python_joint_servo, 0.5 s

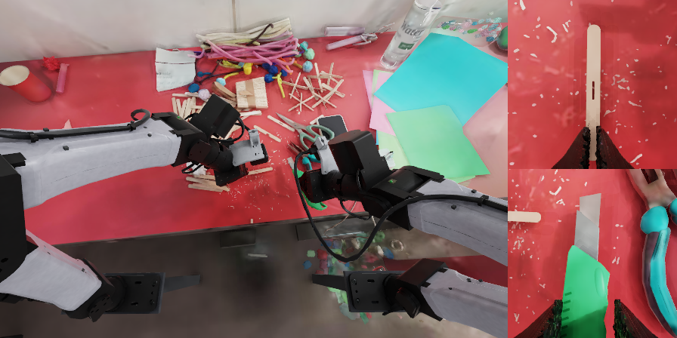R joints 32 76 31 -13 -10 19, 243 -131 50, 36 41 -84, 31 -90 -31, 34. L joints -38 106 63 -27 18 34, 277 25 38, 6 -45 -89, -97 -23 5, 7. Camera 46 -8 582, 40 1 -91, -1 -100 -1
right.servo_j([0.551, 1.327, 0.545, -0.224, -0.169, 0.338])
right.gripper.move(0.034)
left.servo_j([-0.668, 1.850, 1.103, -0.467, 0.309, 0.596])
left.gripper.move(0.007)

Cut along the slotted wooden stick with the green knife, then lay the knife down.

right.servo_j([0.236, 1.428, 0.564, -0.360, -0.805, 0.333])
right.gripper.move(0.000)
left.servo_j([-0.716, 2.348, 1.882, -1.228, 0.514, 1.808])
left.gripper.move(0.003)
